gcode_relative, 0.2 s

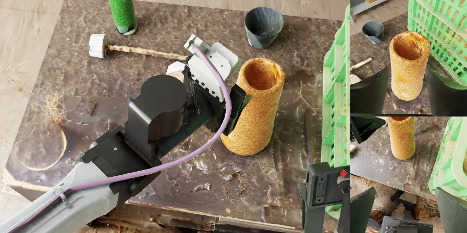R 154 -203 368, 85 15 -50, 18 -98 0, 87. L 335 -90 281, 69 -70 -17, -71 -71 4, 53. Camera -3 -17 868, 44 4 -90, 2 -100 -3

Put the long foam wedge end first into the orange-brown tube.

T2 G91 G1 X-5.1 Y25.1 Z-11.4 A4.7 B5.4 C1.1 S53.4
